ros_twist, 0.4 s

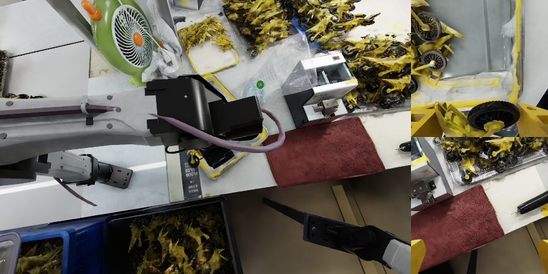R 280 -443 303, 47 -1 -88, 0 -100 1, 94. L 161 24 124, 6 -13 -99, -71 -70 5, 56. Camera 78 2 540, 24 13 -96, 23 -97 -7

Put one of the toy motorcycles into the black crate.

right_twist: {linear: {x: 0.000, y: 0.000, z: 0.000}, angular: {x: 0.00, y: 0.00, z: 0.00}}
right_gripper: {position: 0.094}
left_twist: {linear: {x: -0.138, y: -0.017, z: -0.007}, angular: {x: 0.05, y: 0.03, z: -0.01}}
left_gripper: {position: 0.015}
